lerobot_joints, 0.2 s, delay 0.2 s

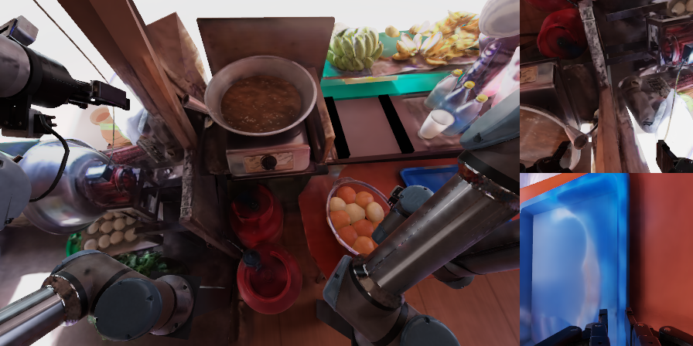R joints 54 -54 149 -217 -110 -59, 374 -521 47, 20 -57 -80, -25 76 -60, 20. L joints 73 -127 111 -103 -81 -15, 374 371 513, 49 1 -87, -1 100 1, 87. Camera 73 2 843, 45 9 -89, 11 -99 -5
{"right_j1.pos": 54.2, "right_j2.pos": -54.0, "right_j3.pos": 149.3, "right_j4.pos": -216.8, "right_j5.pos": -110.5, "right_j6.pos": -59.3, "right_grip.pos": 23, "left_j1.pos": 72.6, "left_j2.pos": -126.8, "left_j3.pos": 111.4, "left_j4.pos": -102.6, "left_j5.pos": -80.8, "left_j6.pos": -14.8, "left_grip.pos": 100}

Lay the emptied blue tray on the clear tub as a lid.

{"right_j1.pos": 53.7, "right_j2.pos": -53.8, "right_j3.pos": 148.8, "right_j4.pos": -216.8, "right_j5.pos": -110.2, "right_j6.pos": -59.9, "right_grip.pos": 23, "left_j1.pos": 72.6, "left_j2.pos": -126.8, "left_j3.pos": 111.4, "left_j4.pos": -102.6, "left_j5.pos": -80.8, "left_j6.pos": -14.8, "left_grip.pos": 100}
